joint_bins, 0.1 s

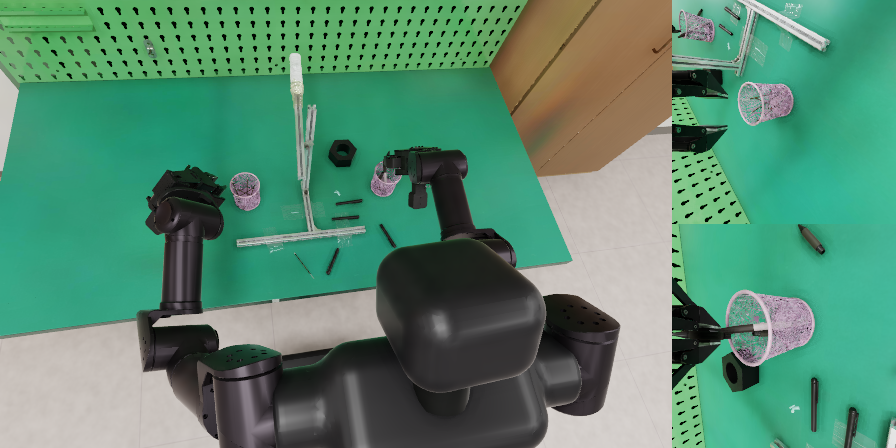R joints -42 -1 -3 -50 -172 -54 -22, 662 -207 136, 58 22 -78, -16 97 16, 9. L joints -22 29 -9 -86 155 -40 66, 574 318 205, 49 -37 -79, 75 65 16, 29. Camera 7 184 1154, 40 -17 -90, -15 -98 11

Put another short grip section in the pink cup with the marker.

130 128 128 132 127 133 129 0 128 128 128 128 128 128 128 67
